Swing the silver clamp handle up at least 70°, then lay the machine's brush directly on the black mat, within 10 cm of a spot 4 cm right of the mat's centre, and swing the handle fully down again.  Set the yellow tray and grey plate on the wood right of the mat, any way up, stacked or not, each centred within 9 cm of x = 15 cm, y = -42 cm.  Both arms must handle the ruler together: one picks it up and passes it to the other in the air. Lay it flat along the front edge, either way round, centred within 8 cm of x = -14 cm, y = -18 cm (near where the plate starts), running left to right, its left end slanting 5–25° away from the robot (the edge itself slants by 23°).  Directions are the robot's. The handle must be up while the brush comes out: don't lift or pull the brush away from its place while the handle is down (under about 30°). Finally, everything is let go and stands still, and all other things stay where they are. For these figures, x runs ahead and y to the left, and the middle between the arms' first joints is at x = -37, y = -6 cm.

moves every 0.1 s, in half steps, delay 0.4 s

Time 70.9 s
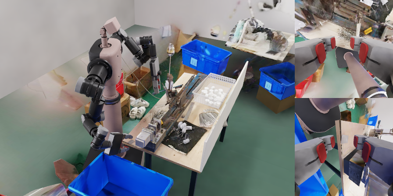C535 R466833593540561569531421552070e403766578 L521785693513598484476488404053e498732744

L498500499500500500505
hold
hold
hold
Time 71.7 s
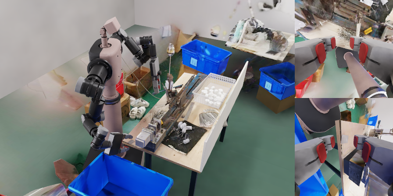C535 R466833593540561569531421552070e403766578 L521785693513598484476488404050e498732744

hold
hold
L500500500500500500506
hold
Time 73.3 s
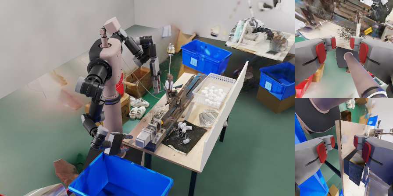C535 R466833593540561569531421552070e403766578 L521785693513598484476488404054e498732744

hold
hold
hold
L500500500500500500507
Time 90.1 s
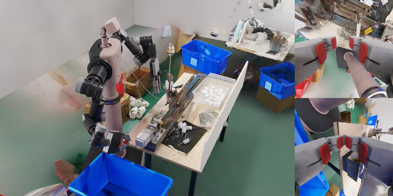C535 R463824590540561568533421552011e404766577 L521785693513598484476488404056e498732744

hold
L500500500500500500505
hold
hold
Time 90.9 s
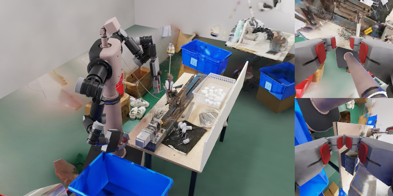C535 R463823588540562568532421553011e405767575 L521785693513598484476488404054e498732744

hold
hold
hold
L500500500500500500505
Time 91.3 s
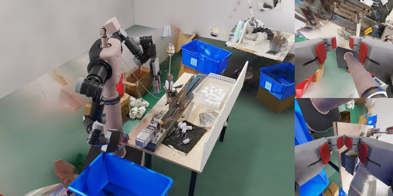C535 R463823588540562568532421553011e405767575 L521785693513598484476488404055e498732744

hold
L500500500500500500506
hold
hold
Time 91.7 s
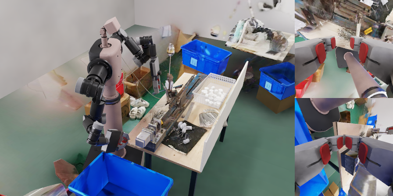C535 R463823588540562568532421553011e405767575 L521785693513598484476488404048e498732744

hold
hold
L500500500500500500507
hold
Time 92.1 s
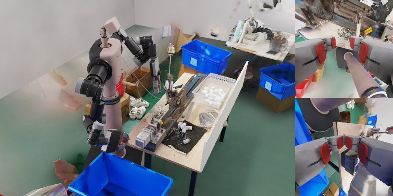C535 R463823588540562568532421553011e405767575 L521785693513598484476488404054e498732744

hold
hold
hold
hold
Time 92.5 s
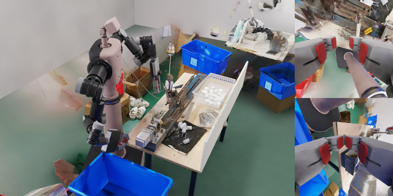C535 R463823588540562568532421553011e405767575 L521785693513598484476488404056e498732744

hold
L500500500500500500505
hold
hold
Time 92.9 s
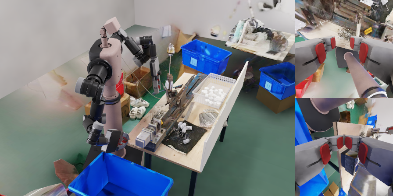C535 R463823588540562568532421553011e405767575 L521785693513598484476488404050e498732744

hold
hold
L500500500500500500507
hold
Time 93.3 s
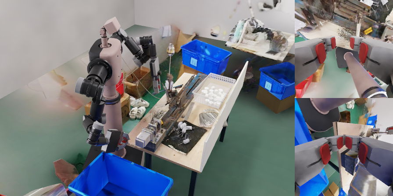C535 R463823588540562568532421553011e405767575 L521785693513598484476488404054e498732744

hold
hold
hold
L500500500500500500506
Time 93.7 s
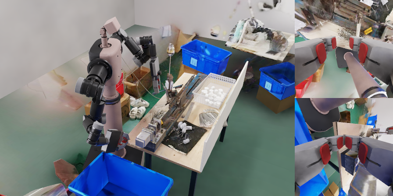C535 R463823588540562568532421553011e405767575 L521785693513598484476488404056e498732744

hold
hold
hold
hold
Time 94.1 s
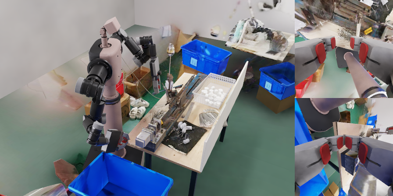C535 R463823588540562568532421553011e405767575 L521785693513598484476488404050e498732744

hold
hold
L500500500500500500506
hold
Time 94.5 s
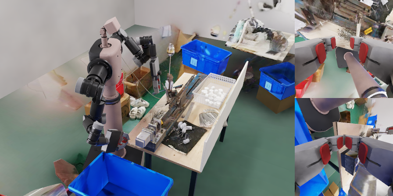C535 R463823588540562568532421553011e405767575 L521785693513598484476488404054e498732744

hold
hold
hold
hold
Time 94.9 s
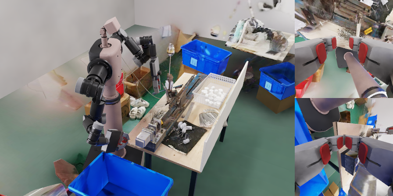C535 R463823588540562568532421553011e405767575 L521785693513598484476488404055e498732744

hold
L500500500500500500507
hold
hold
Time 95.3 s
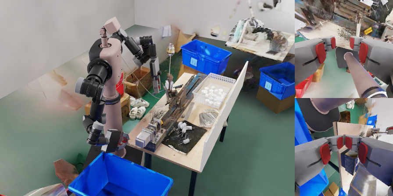C535 R463823588540562568532421553011e405767575 L521785693513598484476488404049e498732744

hold
hold
L500500500500500500506
hold
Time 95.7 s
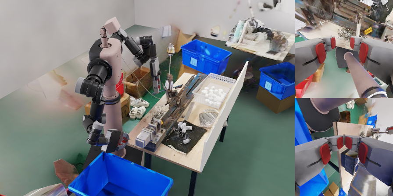C535 R463823588540562568532421553011e405767575 L521785693513598484476488404054e498732744

hold
hold
hold
hold
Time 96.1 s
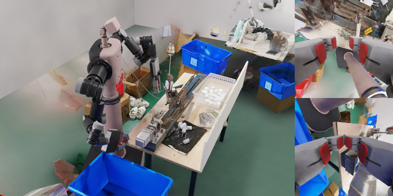C535 R463823588540562568532421553011e405767575 L521785693513598484476488404056e498732744

hold
L500500500500500500506
hold
hold
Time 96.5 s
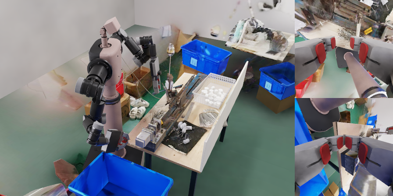C535 R463823588540562568532421553011e405767575 L521785693513598484476488404049e498732744

hold
hold
L500500500500500500507
hold
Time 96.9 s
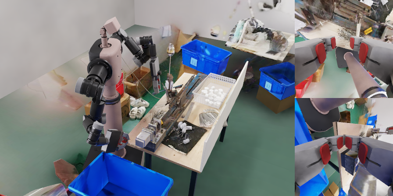C535 R463823588540562568532421553011e405767575 L521785693513598484476488404055e498732744

R498508487498500504500e502502492
R488528455489500517500e506504472
R478548409477502531500e511506449
R476554361464508538500e517504430 L500500500500500500505
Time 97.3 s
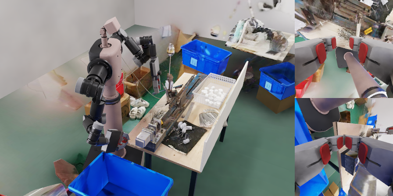C535 R463823588540562568532421553011e405767574 L521785693513598484476488404056e498732744

R479548321453514541500e522500419
R486528296448520538500e526494412 L500500500500500500506
R495502287447524531500e528488413
R503480302449524523500e525484423
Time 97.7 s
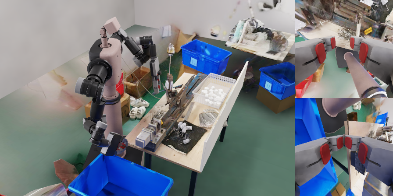C535 R459832571528578556549438562011e407767565 L521785693513598484476488404049e498732744

R509468342459520514500e520486441
R508474404474512507500e512490465
R504488463490504502500e504496488 L500500500500500500506
R501498494
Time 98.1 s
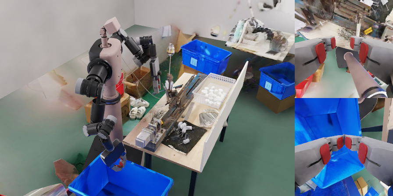C535 R457834528512597519571478567011e412766550 L521785693513598484476488404054e498732744

L500500500500500500506
hold
hold
hold
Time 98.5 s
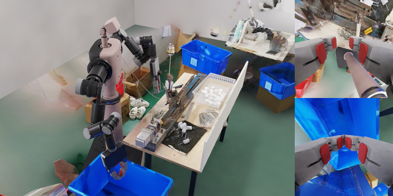C535 R458831516510599507575488565011e414764544 L521785693513598484476488404056e498732744

R509500500e502500501
R530502507501502498500e508500498 L500500500500500500506
R559502513503504495500e519500494
R586504521505506491500e530498491 L500500500500500500505
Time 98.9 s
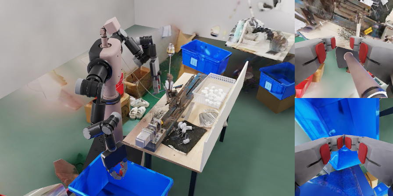C535 R458831516510599507575488565011e415764544 L521785693513598484476488404050e498732744

R610502531506508489500e538496488
R624498543507508490500e549494485
R635494553507508490500e557490483
R640490560507508490500e559488482
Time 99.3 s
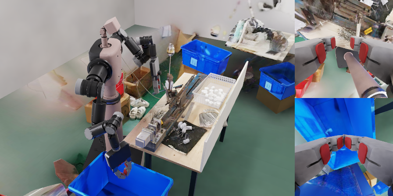C535 R470831519514599508577483562011e419764542 L521785693513598484476488404051e498732744

R640488569509508491500e563484484 L500500500500500500507
R634484576509510491500e562480485
R624482582506510492500e561478487
R613482582506510494500e560476489
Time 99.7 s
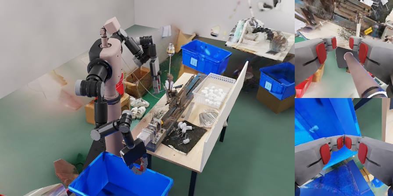C535 R498831530522597513579474555011e429762539 L521785693513598484476488404055e498732744

R600482580506510494500e557474490
R585484574503508495500e551474493
R567488565502506496500e548474496
R555490554502506496500e540476496 L500500500500500500506
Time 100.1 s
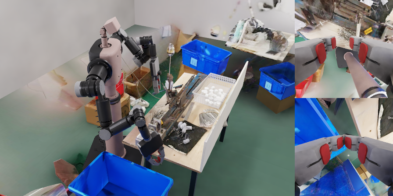C535 R524827547529594516582467546011e442758537 L521785693513598484476488404054e498732744

R543492543501506498500e531480496
R529494531501504498500e523484499
R516496517e512492499
R506500506e504496500
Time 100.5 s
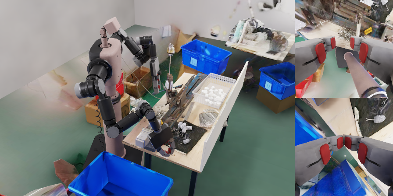C535 R540824561533593517584463540011e451753535 L521785693513598484476488404050e498732744

L500500500500500500506
hold
hold
hold
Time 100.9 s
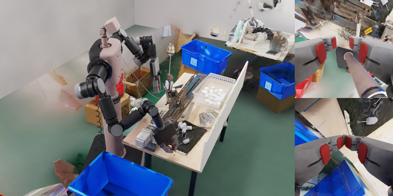C535 R544824565534593516584463538011e455751535 L521785693513598484476488404055e498732744

hold
R500506500 L500500500500500500507
R500510500
R500512500
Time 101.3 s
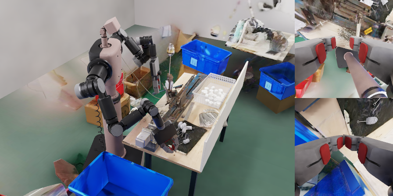C535 R544824565534593516584463538011e455751535 L521785693513598484476488404050e498732744

R497512501500502500500
R497510501
R500510500
R500508500
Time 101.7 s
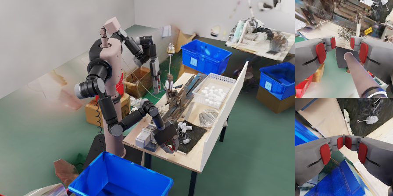C535 R544825565534593516585462538011e454751535 L521785693513598484476488404052e498732744

R500506500 L500500500500500500505
R500506500
R500506500
R499506502
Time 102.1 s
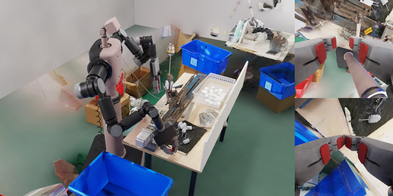C535 R544827564534593516585463537011e454752535 L521785693513598484476488404056e498732744

R500506500
R500506500 L500500500500500500507
R500506500
R498504499
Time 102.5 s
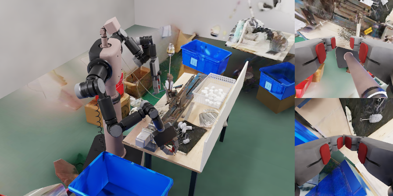C535 R544828564534593516585463537011e453752536 L521785693513598484476488404049e498732744

R499504502
R499506502
R500506500 L500500500500500500506
R500506500
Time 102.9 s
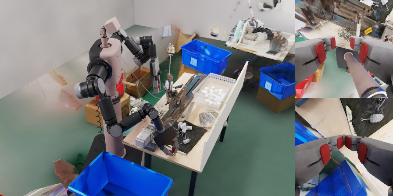C535 R544829564534593516585463537011e453753536 L521785693513598484476488404054e498732744

R500504500
R500504500
hold
hold
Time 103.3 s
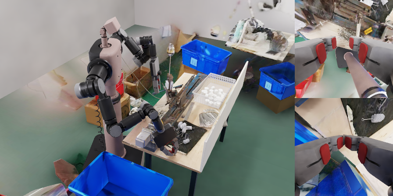C535 R544830564534593516585463537011e453753536 L521785693513598484476488404056e498732744

hold
L500500500500500500506
hold
hold
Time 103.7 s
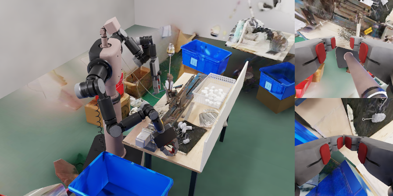C535 R544831564534593516585463537011e453753536 L521785693513598484476488404050e498732744

hold
hold
R500498500500502500506 L500500500500500500506
R500498500499500502506
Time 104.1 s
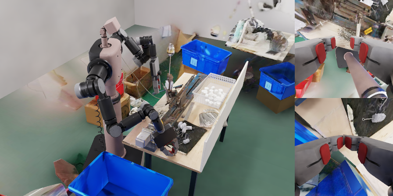C535 R544831564534593516585463537011e453753536 L521785693513598484476488404053e498732744

R500498500500500500513 L500500500500500500505
R500496500500500500511
R497498501499500502516
R500498500500500500511
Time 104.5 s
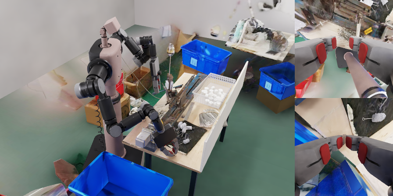C535 R544831564534593515585463537017e453753536 L521785693513598484476488404056e498732744

R500498500500500500515
R500498500500500500511 L500500500500500500507
R501456503500500500506
R501418503
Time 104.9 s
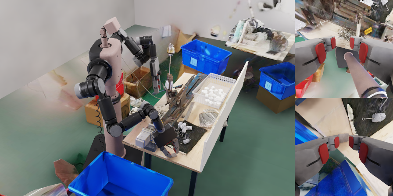C535 R544830564534593515585463538041e453753536 L521785693513598484476488404049e498732744

R511398517499500497510
R512396529501500498509
R513396536501500498513 L500500500500500500505
R513396536500500500509
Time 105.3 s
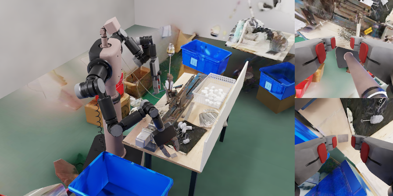C535 R543822565533593515585464538054e456750536 L521785693513598484476488404053e498732744

R508438523 L500500500500500500506
R505480507
hold
hold
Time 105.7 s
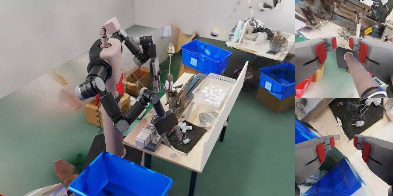C535 R545801571533593515585464537073e465743537 L521785693513598484476488404055e498732744

hold
L500500500500500500506
hold
hold
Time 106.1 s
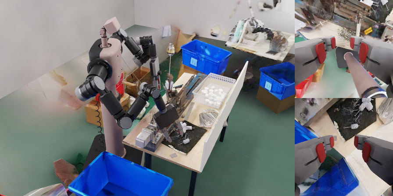C535 R546798572534593515585463537073e468740539 L521785693513598484476488404049e498732744

hold
hold
L500500500500500500506
hold
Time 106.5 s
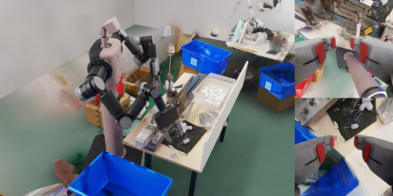C535 R546798572534593515585463537073e468740539 L521785693513598484476488404054e498732744

L500500500500500500505
hold
hold
hold
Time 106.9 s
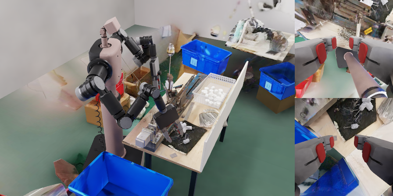C535 R546798572534593515585463537073e468740539 L521785693513598484476488404055e498732744

hold
L500500500500500500506
hold
hold
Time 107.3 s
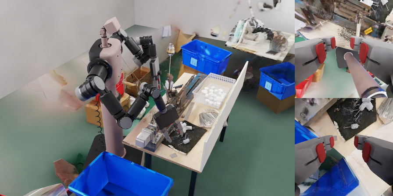C535 R546798572534593515585463537073e468740539 L521785693513598484476488404049e498732744

hold
hold
L500500500500500500505
hold
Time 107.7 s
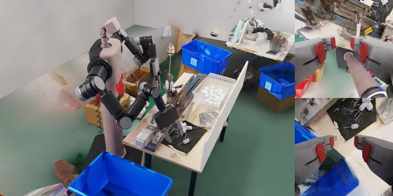C535 R546798572534593515585463537073e468740539 L521785693513598484476488404053e498732744

L500500500500500500505
hold
hold
hold
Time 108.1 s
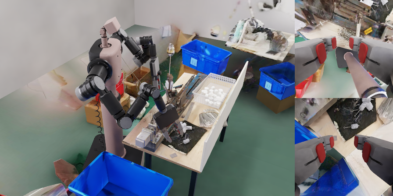C535 R546798572534593515585463537073e468740539 L521785693513598484476488404056e498732744

hold
L500500500500500500507
hold
hold
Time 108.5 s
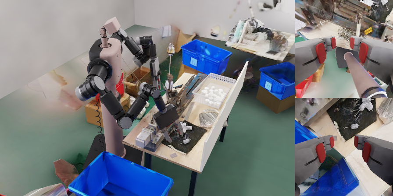C535 R546798572534593515585463537073e468740539 L521785693513598484476488404049e498732744

hold
hold
L502500501500500500506
hold
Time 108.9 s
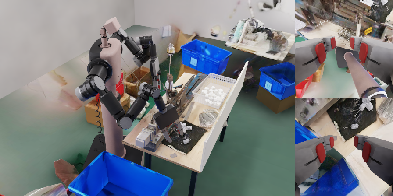C535 R546798572534593515585463537073e468740539 L521785693513598484476488404053e498732744

hold
hold
hold
hold
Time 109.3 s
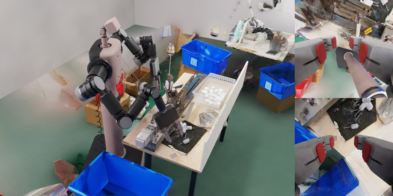C535 R546798572534593515585463537073e468740539 L521785693513598484476487404056e498732744

hold
L500500500500500500506
hold
hold
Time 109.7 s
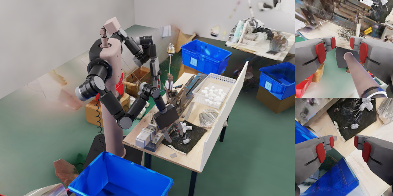C535 R546798572534593515585463537073e468740539 L521785693513598484476487404049e498732744

hold
R501498514e504500509
R505490550505502503500e521496534 L498500499500500500506
R508478597511502506500e538488565
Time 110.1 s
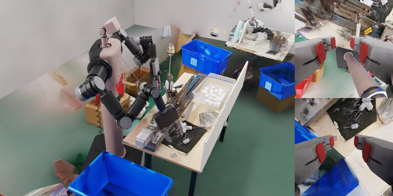C535 R546798572534593515585463537073e469740539 L521785693513598484476487404054e498732744

R505462636511500508500e551476592 L500500500500500500505
R497446659511498510500e556462613
R486432667509494509500e548448623
R476426661505494507500e536440621
